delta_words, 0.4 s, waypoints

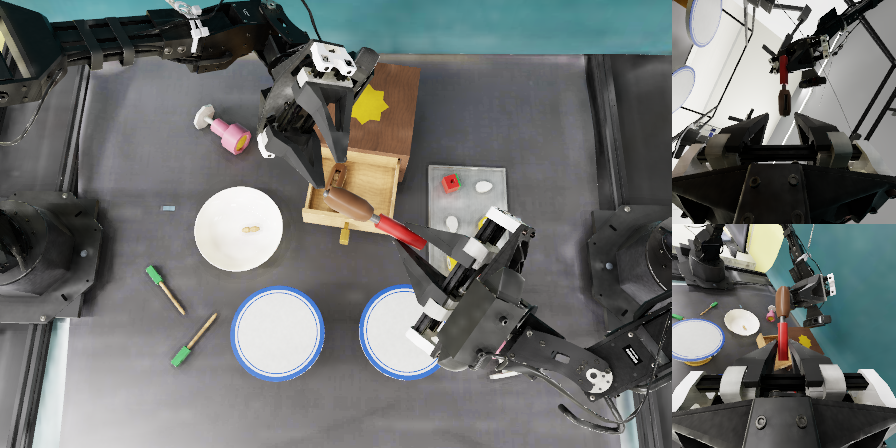R 74 517 142, -67 32 66, 50 -47 73, 15. L -10 506 217, 37 -12 -92, 49 -82 30, 39. Camera 787, -1 96 29, 100 1 0

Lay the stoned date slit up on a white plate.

R down 1 tipaway 0 close 15 L right 20 up 9 near 42 tipaway 12 cw 7 tipright 6 open 1
